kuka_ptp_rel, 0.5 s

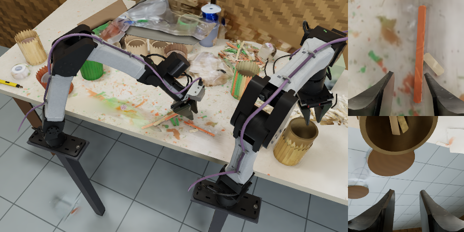R joints -24 89 91 -83 11 -48, 223 -475 230, 6 -25 -97, 38 -89 25, 25. L joints -51 116 74 -4 33 36, 253 -121 65, -6 -79 -61, -99 14 -10, 30. Camera -362 -270 852, 58 21 -79, 34 -94 0

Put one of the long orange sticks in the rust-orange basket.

R: GRIP(26.2)
L: PTP_REL {A1 -0.10, A2 -0.04, A3 0.25, A4 -0.64, A5 -0.41, A6 -0.22}
L: GRIP(30.0)
